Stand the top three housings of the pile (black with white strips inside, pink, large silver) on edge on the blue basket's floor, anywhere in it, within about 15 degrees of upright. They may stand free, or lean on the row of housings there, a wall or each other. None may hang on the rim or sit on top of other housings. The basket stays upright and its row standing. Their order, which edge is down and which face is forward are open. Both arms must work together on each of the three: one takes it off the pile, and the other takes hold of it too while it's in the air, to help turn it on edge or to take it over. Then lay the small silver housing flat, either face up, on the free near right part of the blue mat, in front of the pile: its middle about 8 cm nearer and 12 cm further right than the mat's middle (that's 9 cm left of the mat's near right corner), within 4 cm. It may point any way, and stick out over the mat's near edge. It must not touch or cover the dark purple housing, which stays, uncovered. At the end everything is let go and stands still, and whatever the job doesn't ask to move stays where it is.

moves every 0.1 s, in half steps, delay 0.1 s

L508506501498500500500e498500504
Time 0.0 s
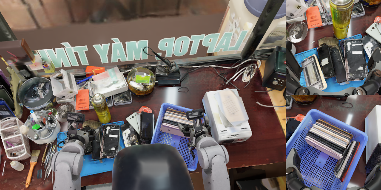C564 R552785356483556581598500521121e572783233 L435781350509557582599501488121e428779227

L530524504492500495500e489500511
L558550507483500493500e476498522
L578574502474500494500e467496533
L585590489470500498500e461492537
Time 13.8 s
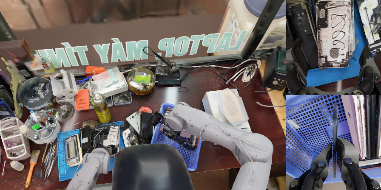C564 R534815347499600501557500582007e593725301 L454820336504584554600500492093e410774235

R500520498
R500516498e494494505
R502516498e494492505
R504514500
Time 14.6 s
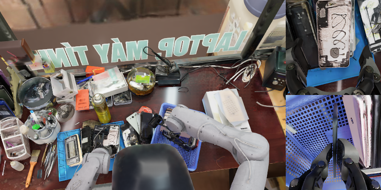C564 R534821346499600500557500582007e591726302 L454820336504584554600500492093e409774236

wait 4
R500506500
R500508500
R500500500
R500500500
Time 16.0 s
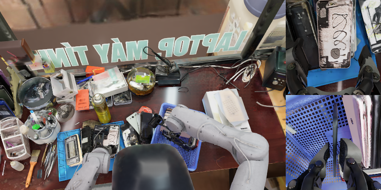C564 R534821347499600500557500582017e591726302 L454821337503585553600501492090e409773237

R500486500 L504524504496500504500
R500472500 L504526504494500504500
R498444502 L504522504
R498426504 L502520502498500502500
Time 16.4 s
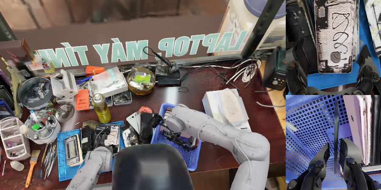C564 R534818346499600500557501582017e592725301 L454826338501586551600503493089e410774239

R498432506 L502514500
R500442506 L502508500
R500450504 L502504500
R500454504e504460500 L504504500
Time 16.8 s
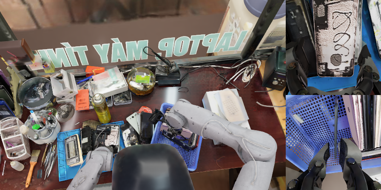C564 R534807346499600500557501582017e594719301 L453828338500586550600504493089e411774239

R500462504e502460502 L504504498
R504468504 L504504498
R500476502 L502504498
R500482500 L502504498
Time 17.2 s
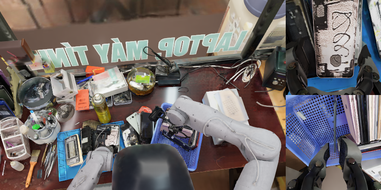C564 R534800346499600500557500582017e595714301 L454829338500586550600504493089e411774239

R500482502 L502502498
R498482502e496470502 L502502498
R498482502e496466502 L502504498
R502480504 L502504498
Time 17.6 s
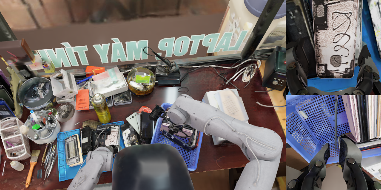C564 R534797346498600500557501582017e595711301 L454829338500586550600504493089e411774239

R498486502 L504502498e494498504
R498492500 L504502498e494498504
R498496498
R498496498
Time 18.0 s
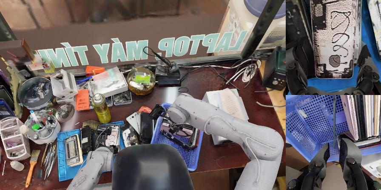C564 R534796347499600500557500582017e595709301 L454829338501586550600504493089e411774240

hold
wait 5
L500500500500500500494
L500500500500500500494
L500500500500500500489
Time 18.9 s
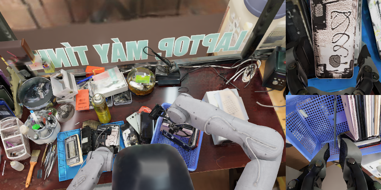C564 R534795346499600500557500582017e595708301 L454829338501586550600504493087e411774240

L500500500500500500489
L500500500500500500489
L500500500500500500489
L500500500500500500494
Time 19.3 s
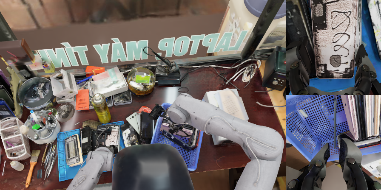C564 R534795346499600500557500582017e595708301 L454829338501586550600504493079e411774240

L500500500500500500494
L500500500500500500494
L500500500500500500504
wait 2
R486496503498504506523 L502486500502498496500
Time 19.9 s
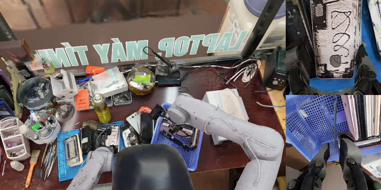C564 R534795346499600500557500582017e595709301 L454829338501586550600504493079e411774239

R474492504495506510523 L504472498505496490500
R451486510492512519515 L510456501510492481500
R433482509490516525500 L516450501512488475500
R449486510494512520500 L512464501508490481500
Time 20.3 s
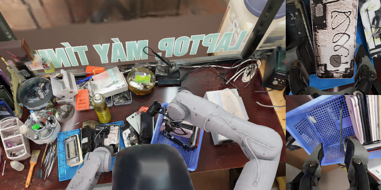C564 R527793347489599496562510578039e593709302 L456823338507584554600494496079e410774237

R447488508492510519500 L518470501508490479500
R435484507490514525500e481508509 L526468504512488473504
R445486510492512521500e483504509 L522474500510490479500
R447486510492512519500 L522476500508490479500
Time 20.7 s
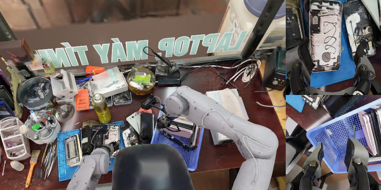C564 R516789348473596492566525571040e591711303 L460816339515578561598479502074e413775231

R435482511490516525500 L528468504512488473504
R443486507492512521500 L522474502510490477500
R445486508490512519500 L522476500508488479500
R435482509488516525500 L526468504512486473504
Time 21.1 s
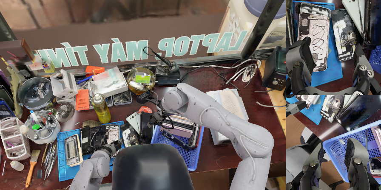C564 R505785350458590490567539563040e588714304 L465811340523570568593463507070e418777225

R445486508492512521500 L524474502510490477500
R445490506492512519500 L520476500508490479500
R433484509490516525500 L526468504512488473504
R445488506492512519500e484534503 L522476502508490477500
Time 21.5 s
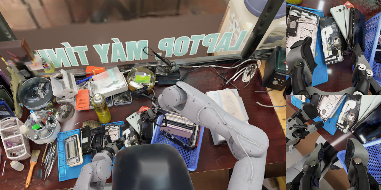C564 R493781352443581489566553553040e586717305 L470805341528559575584447510066e424777220

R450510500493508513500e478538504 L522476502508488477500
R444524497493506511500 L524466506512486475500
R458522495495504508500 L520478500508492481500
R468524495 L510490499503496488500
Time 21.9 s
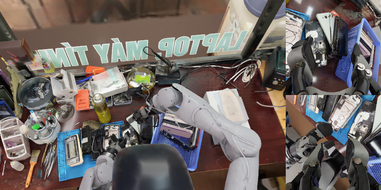C564 R483782353435575490563562547040e582723306 L475799342531549582574433512063e432778215

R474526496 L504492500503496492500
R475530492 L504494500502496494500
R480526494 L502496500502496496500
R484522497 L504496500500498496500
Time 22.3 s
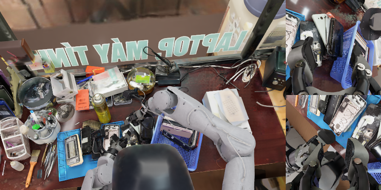C564 R479786352434574490563563546040e578726306 L476797343532545583570430512063e435777214

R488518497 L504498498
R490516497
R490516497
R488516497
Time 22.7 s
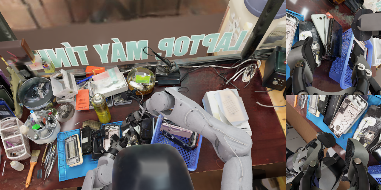C564 R477788352434574490563563546040e576727307 L476797343532545584569429512063e435777214

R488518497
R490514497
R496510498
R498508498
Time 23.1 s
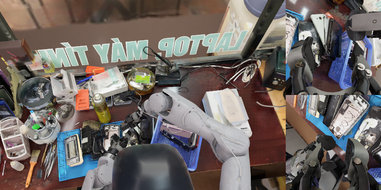C564 R475790351434574490563563546040e575728307 L476797343532545584569428512063e435777214

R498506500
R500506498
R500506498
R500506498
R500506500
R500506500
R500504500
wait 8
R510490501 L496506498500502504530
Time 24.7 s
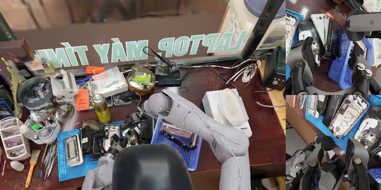C564 R475791351434574490563563546040e575728307 L476797343532545584569428512063e435777214

R520478504 L492510497497502508530
R536456507 L482520497493506517523
R545442512 L480522496490510525507
R539450511 L484514501494508520500
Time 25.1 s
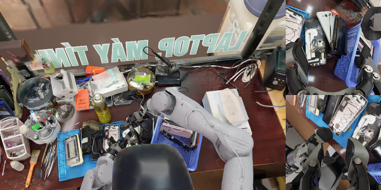C564 R479786351434574489563563546040e578726306 L474800341530551580575435514091e432777215

R531462511 L484516499492510521500
R526468504 L476528494488512529500
R516476505 L470530496487512535500
R506486502 L470532496487512533500
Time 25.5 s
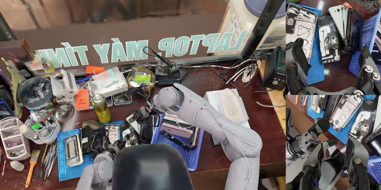C564 R485780353434574489563562546040e583723306 L469805340525563574586451513091e425777220

R502494500 L472532498487514533500
R502494500 L470532498485514535500
R502494500 L472530498487514533500
R500494500 L476524498490512527500
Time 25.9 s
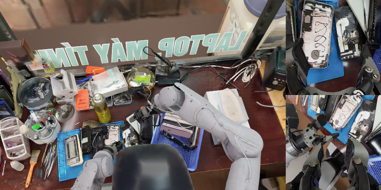C564 R485779353434574490563562546040e583723305 L463812338515575564596473509091e417776228

R500494500 L482520499492508521500
R500494502 L484516501495506518500
R500494502 L486514499495506516500
R500494502 L486512499495506514500
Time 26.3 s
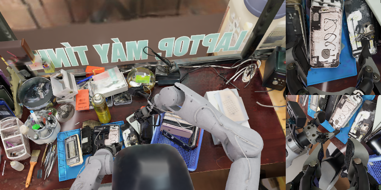C564 R485779353434574490563562546040e584722305 L460816338507580559599487505091e413775234

R500494500 L490510501495504512500
R500494500 L490510501495504512500
R500494500 L490510501495504512500
R500496500 L488510501497504512500
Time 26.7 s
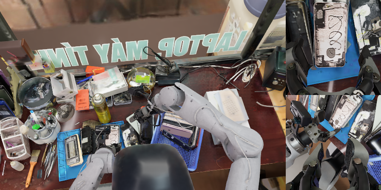C564 R485779353434574490563562546040e584722305 L458819337503583556600495502091e412775237

R500496500 L492506501497504508500
L496504500
hold
hold
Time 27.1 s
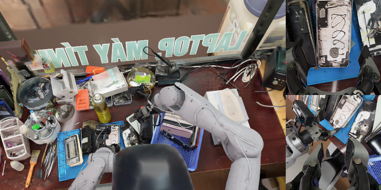C564 R485779353434574490563563546040e584722305 L457820337500584554600499501091e411774239

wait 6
L500512504498500502496
L500526506496500506500
L502518504
L504516504496500502500
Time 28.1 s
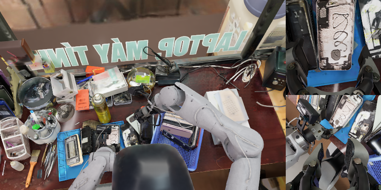C564 R485779353434574490563563546040e584722305 L456823338498585553600502500090e411774240

L502518504
L502520502496500502500
L502516500
L502512502
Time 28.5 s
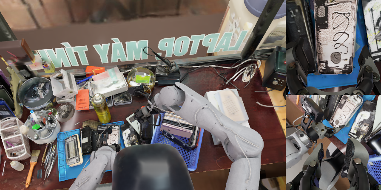C564 R485779353434574490563563546040e584722305 L456826338497586551600503500090e413775241

L502512502
L504512500
L504512498
L502510498
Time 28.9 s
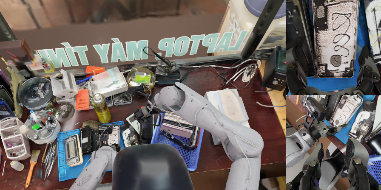C564 R485779353434574490563563546040e584722305 L456828339497586551600504500090e413775242

L502506496
L502502496
L502502496
L502502496
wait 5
